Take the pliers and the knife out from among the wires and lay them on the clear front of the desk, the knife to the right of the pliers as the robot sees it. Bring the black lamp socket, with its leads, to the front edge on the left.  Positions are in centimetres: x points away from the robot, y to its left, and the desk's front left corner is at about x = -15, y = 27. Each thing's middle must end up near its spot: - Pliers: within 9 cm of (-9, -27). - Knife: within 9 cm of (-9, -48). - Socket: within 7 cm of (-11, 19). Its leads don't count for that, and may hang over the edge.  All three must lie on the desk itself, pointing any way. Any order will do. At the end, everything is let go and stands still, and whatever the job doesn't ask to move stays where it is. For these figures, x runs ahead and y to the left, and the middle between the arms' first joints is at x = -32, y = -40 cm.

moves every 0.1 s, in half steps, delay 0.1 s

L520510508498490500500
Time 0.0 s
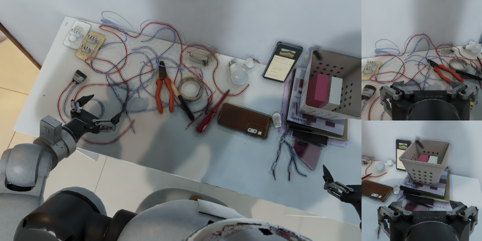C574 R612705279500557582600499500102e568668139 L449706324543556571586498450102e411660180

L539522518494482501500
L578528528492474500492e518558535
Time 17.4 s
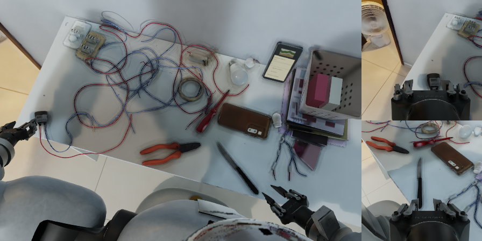C574 R565725262462577552581501559032e642609172 L380722314490576564599501516063e386572261

R498498502
hold
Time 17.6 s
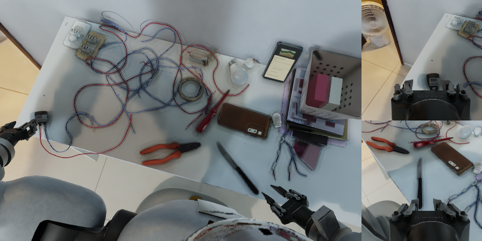C574 R565725262462576552581501559032e642609172 L380722314490576564599500516063e386572261

hold
hold
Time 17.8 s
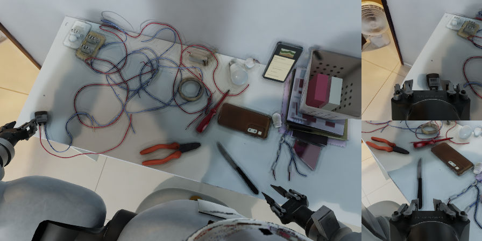C574 R565725262461576552581501559032e642609172 L380721314490576564599500516063e386572261

hold
hold
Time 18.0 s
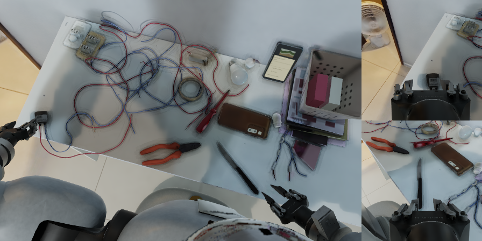C574 R565725262461576552581501559032e642609172 L380721314490576564599500516063e386572261

hold
hold
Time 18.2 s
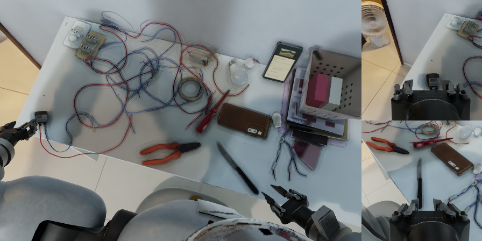C574 R565725262462576552581501559032e642609172 L380721314490576564599500516063e386572261

hold
hold
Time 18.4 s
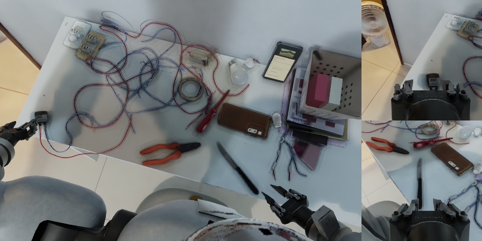C574 R565725262462576552581501559032e642609172 L380721314490576564599500516063e386572261

hold
hold
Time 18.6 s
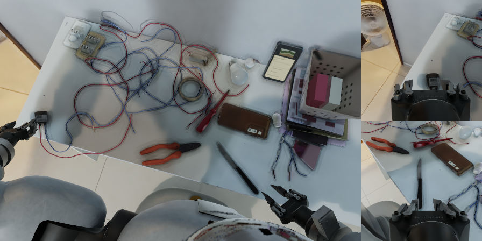C574 R565725262461576552581501559032e642609172 L380721314490576564599500516063e386572261

done
